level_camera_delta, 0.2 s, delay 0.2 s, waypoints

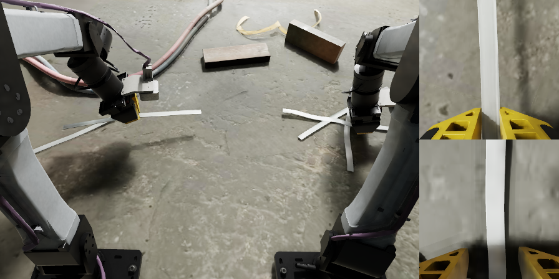R 400 551 432, 33 94 -6, -16 -1 -99, 41. L -191 493 416, 32 95 4, 15 -1 -99, 13. Camera 564, -1 82 57, 100 1 0

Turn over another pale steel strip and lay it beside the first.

R498506497500500501459 L631503564501503500487
